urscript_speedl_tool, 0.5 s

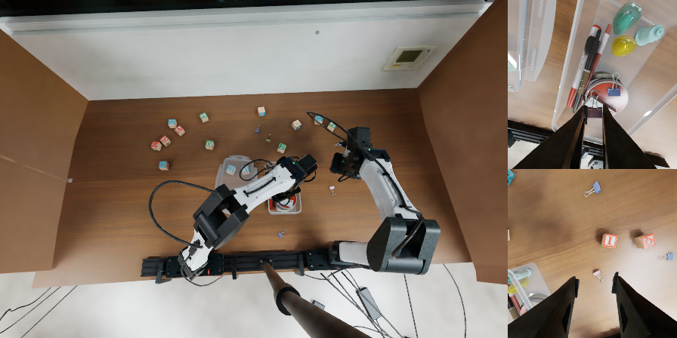R 324 792 309, 8 96 25, 95 1 -33, 43. L 106 837 223, -1 100 -1, 92 2 40, 18. Camera 918, 0 93 36, 100 0 0

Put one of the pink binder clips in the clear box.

speedl(in_tool([-0.003, 0.001, 0.003, 0.00, -0.01, 0.00]), a=5) # right
rq_move(141) # right
speedl(in_tool([-0.001, 0.000, 0.022, 0.00, 0.00, 0.00]), a=5) # left
rq_move(245) # left
